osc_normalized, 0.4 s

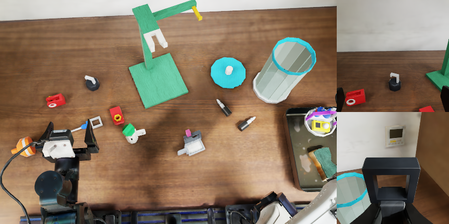R 242 -437 346, 92 -32 -22, -32 -95 4, 18. L 242 258 203, 100 4 -6, 4 -100 -2, 94. Camera -1 5 890, 36 0 -93, -4 -100 -1

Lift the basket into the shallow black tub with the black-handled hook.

[0.000, 0.000, -0.069, 0.001, 0.000, 0.005, 1.00, 0.000, 0.000, 0.000, 0.000, 0.000, 0.000, -1.00]
